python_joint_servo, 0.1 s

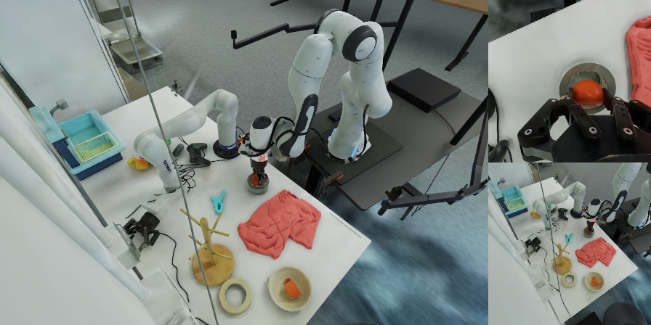R joints -12 20 2 -143 -1 164 0, 458 -78 59, 0 0 -100, 17 98 0, 52. Camera 912 525 1049, -35 -55 -76, -85 53 0
arm.servo_j([-0.210, 0.348, 0.040, -2.500, -0.012, 2.863, 0.003])
arm.gripper.move(0.052)

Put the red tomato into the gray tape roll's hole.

arm.servo_j([-0.208, 0.343, 0.039, -2.509, -0.013, 2.868, 0.005])
arm.gripper.move(0.012)
